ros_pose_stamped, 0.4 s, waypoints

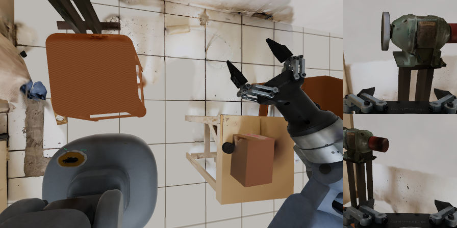R 429 -413 754, 84 46 -30, 50 -87 4, 103. L 527 217 718, 93 -12 -34, -12 -99 2, 103. Camera 296 -199 1011, 0 -20 -98, 0 -98 20
right_pose: {position: {x: 0.4292, y: -0.4130, z: 0.7539}, orientation: {x: -0.775, y: -0.219, z: -0.577, w: 0.135}}
right_gripper: {position: 0.1034}
left_pose: {position: {x: 0.5274, y: 0.2170, z: 0.7181}, orientation: {x: 0.818, y: -0.047, z: 0.572, w: 0.042}}
left_gripper: {position: 0.1034}

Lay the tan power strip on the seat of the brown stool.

right_pose: {position: {x: 0.4380, y: -0.3203, z: 0.7045}, orientation: {x: -0.763, y: -0.383, z: -0.487, w: 0.184}}
right_gripper: {position: 0.0959}
left_pose: {position: {x: 0.4793, y: 0.2435, z: 0.6263}, orientation: {x: 0.869, y: -0.017, z: 0.493, w: 0.028}}
left_gripper: {position: 0.0981}
